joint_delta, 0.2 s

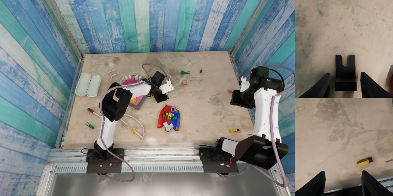R joints -20 68 71 -81 -1 -4, 205 -374 198, 21 -6 -98, -28 -96 0, 44. L joints -39 120 80 -23 15 26, 353 -32 23, 19 -47 -86, -93 -37 -1, 37. Camera -176 59 924, 50 1 -86, -1 -100 -2

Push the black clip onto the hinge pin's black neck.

R500500500500500500499 L500501506490499501483
